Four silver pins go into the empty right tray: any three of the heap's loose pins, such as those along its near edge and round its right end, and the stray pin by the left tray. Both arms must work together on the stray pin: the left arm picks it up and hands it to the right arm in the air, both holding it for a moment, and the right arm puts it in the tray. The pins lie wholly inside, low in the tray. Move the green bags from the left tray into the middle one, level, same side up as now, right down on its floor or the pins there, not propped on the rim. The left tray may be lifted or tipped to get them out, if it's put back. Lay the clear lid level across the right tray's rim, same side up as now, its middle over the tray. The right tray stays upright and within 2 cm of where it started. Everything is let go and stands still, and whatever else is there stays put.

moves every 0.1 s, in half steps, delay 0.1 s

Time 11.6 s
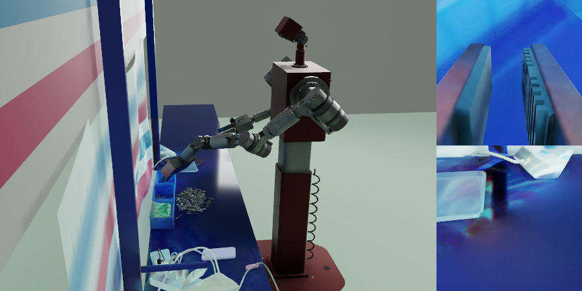C520 R500683794408538491491503600074e635646802 L438707705445573540559499581017e529638633

L547434473e521554432
L545450477502498502500e532556459
L539474478
L518490486
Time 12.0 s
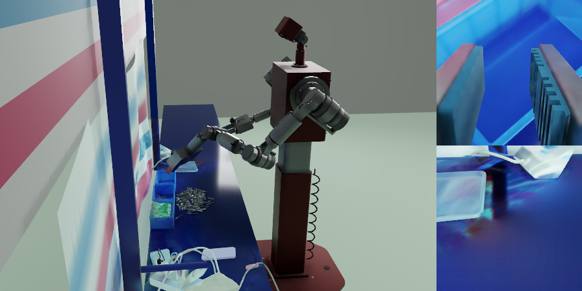C520 R500683794408538491491503600074e635646802 L446696700444573540558500582021e531646622

L503502494e508510503
Le507508507
hold
hold
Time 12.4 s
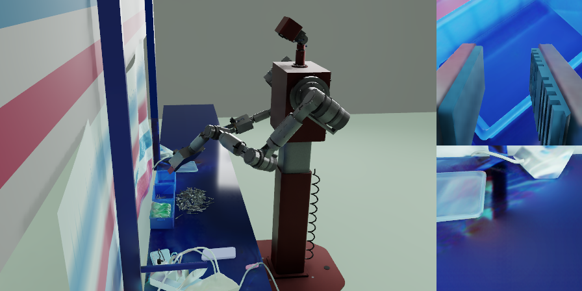C520 R500683794408538491491503600074e635646802 L448695698444573539557500582021e533649620

hold
L508504503e506508501
L529514511502506500500e522528500
L552524518504510500500e544552501
L569530513506510501500e566568503
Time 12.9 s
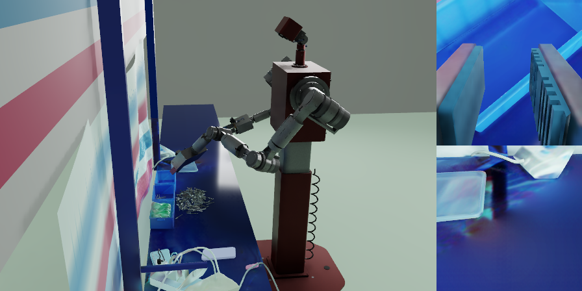C520 R500683794408538491491503600074e635646802 L452697700445572542560500580021e537653620

L580534504508508501500e588576505
L586536489508504501500e606578507
L586538465e620572509
L582538444502494498500e628560509
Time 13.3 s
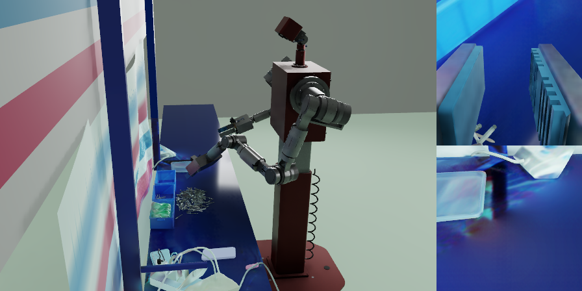C520 R500683794408538491491503600074e635646802 L469703700446569548564497576021e556668622

L574538427498490500500e628546509
L573538419496490500500e622532509
L567536419494488497500e606520507
L552526431492490495500e580508506
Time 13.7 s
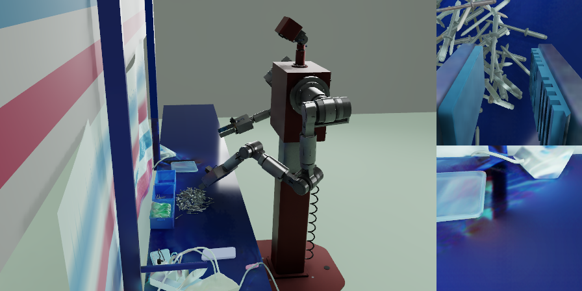C520 R500683794408538491491503600074e635646802 L484709684443569544559499580021e581677623

L528516459494494497500e544502505
L514510485e518500500
L504502496
hold
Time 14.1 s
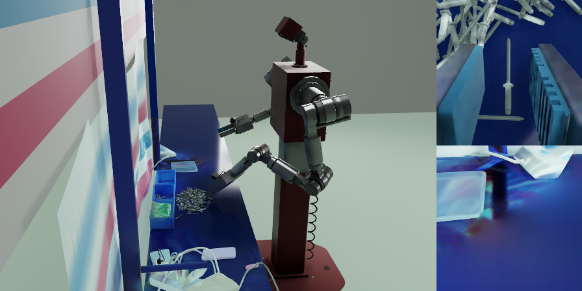C520 R500683794408538491491503600074e635646802 L490713676442572539556501583021e590678624

hold
hold
L500502500500500500491
L500504500500500500491
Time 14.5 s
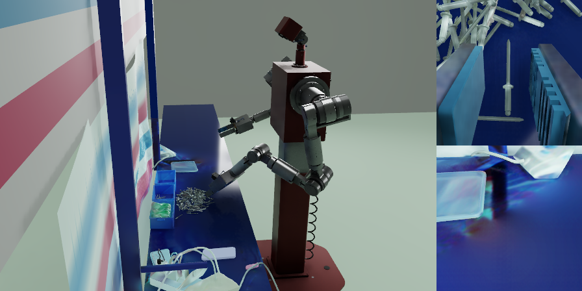C520 R500683794408538491491503600074e635646802 L490713676442572539556501583018e590678624

L500506500
L500506500e489502469
L502506498e488502465
L500504498
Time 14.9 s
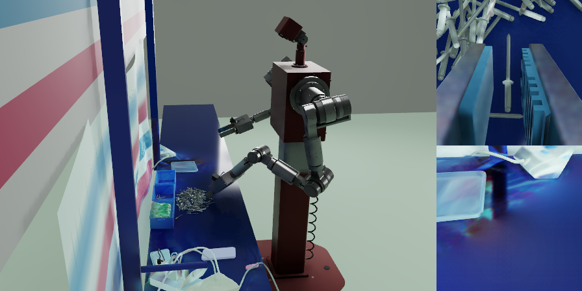C520 R500683794408538491491503600074e635646802 L490714676442572538556501583013e590678621

L500504500
L500504500
L500506500e494500483
L500506500e494500481
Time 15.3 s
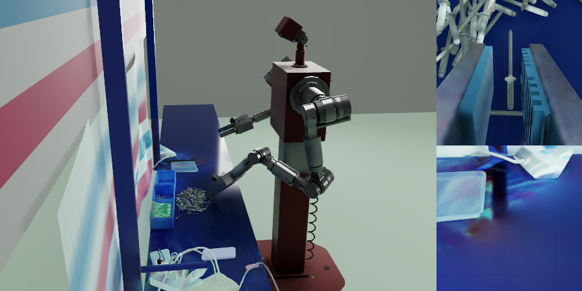C520 R500683794408538491491503600074e635646802 L490715676442572539556501583012e589679619

L502504498
L502504500
L500504500
L500504500
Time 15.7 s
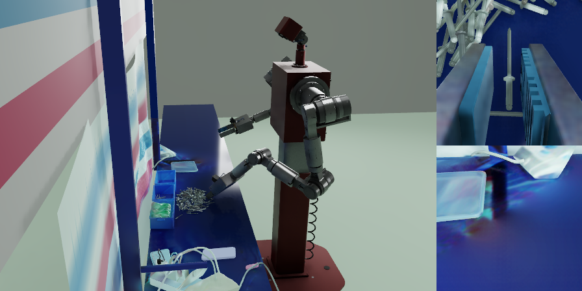C520 R500683794408538491491503600074e635646802 L490715676442572539556501583012e589679617

L500504500
L500504500e495500489
L500504500e493500487
L500500500
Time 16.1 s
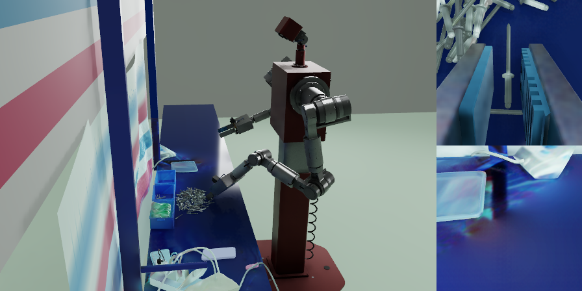C520 R500683794408538491491503600074e635646802 L490716676442571539556501583012e588679616

hold
hold
hold
L500502500500500500495
L500500500500500500495
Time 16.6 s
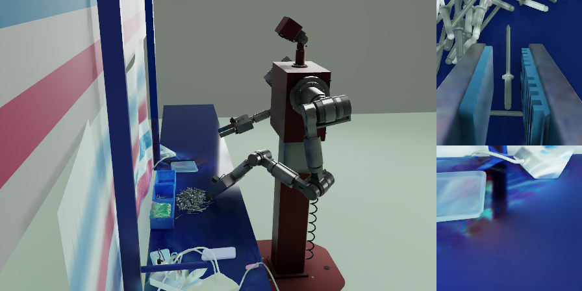C520 R500683794408538491491503600074e635646802 L490716676442571539556501583010e588679615

L500500500500500500495
L500500500500500500495
hold
hold
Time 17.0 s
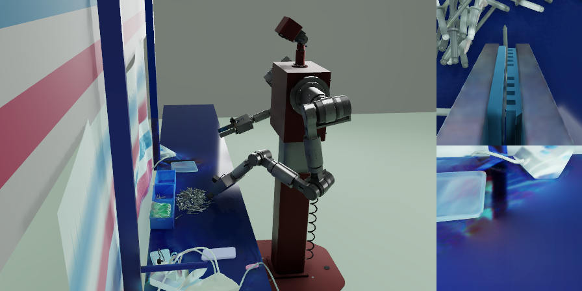C520 R500683794408538491491503600074e635646802 L490716677442571539557501582001e587678616

hold
L500500500500500500506
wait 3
L494474503
L487448505
L459438522
L432434537
L421434542
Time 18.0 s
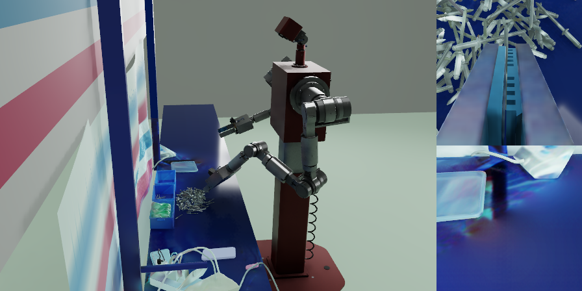C520 R500683794408538491491503600074e635646802 L484707679442572538556501583001e579677619

L421436544e392462515
L419436542e387452504
L417436542500504502500
L421440540
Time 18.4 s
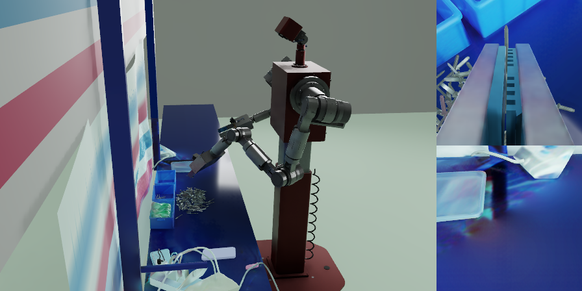C520 R500683794408538491491503600074e635646802 L467694688442572539556501583001e557668624

L421436540
L440450532e426436498
L455464523e438444481
L477480512
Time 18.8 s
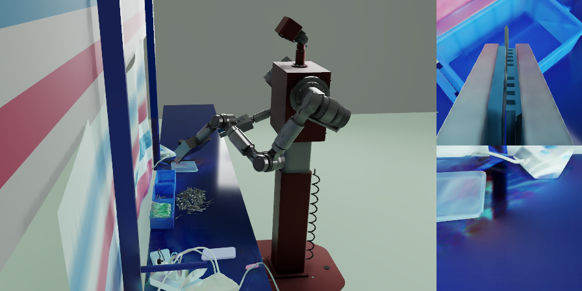C520 R500683794408538491491503600074e635646802 L453682696443572540557500582001e541656628

L496494504
hold
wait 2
L498504504e498498500
L493516513500502500500e496494504
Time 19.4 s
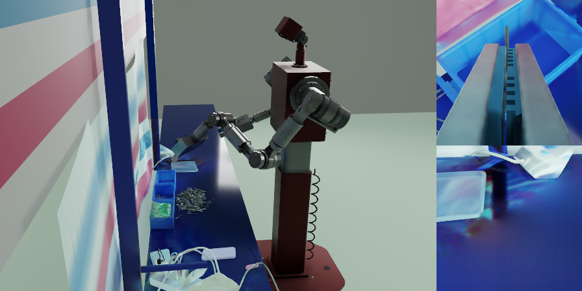C520 R500683794408538491491503600074e635646802 L451681696442572539557501582001e538653627

L485532527e493490509
L480544534500504498500e489484513
L476554536e486480517
L472564533500502500500e486478519
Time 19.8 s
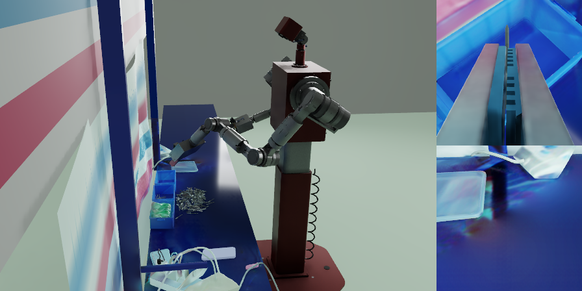C520 R500683794408538491491503600074e635646802 L447690702444572541559500581001e536651629

L473566525e486476519
L474564513e486476519
L475558505e488476519
L476550497e490478517
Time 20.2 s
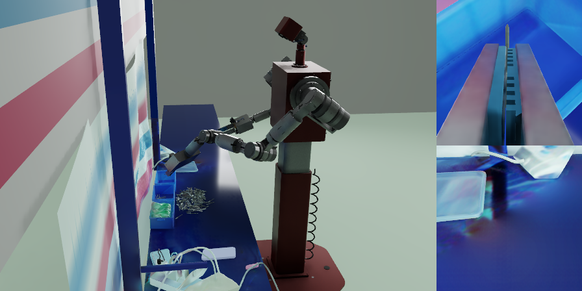C520 R500683794408538491491503600074e635646802 L442704706444572541559500580001e533646633

L481538494e491482513
L485528490500498502500e493488507
L491514493e498494504
L498504498e500498500
